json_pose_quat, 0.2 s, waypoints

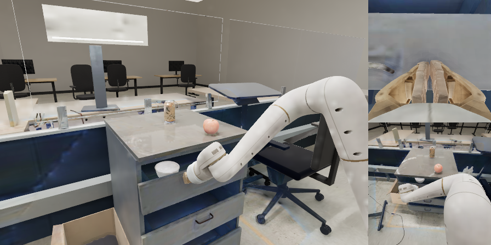R 663 129 -145, 73 -10 -68, 13 99 0, 0. Camera 51 634 350, 75 -60 -28, -62 -78 1
{"arm": {"position": [0.663, 0.129, -0.145], "rotation": [0.402, 0.057, 0.914, -0.027], "gripper": 0.000}}

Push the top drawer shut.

{"arm": {"position": [0.665, 0.129, -0.143], "rotation": [0.402, 0.058, 0.913, -0.025]}}
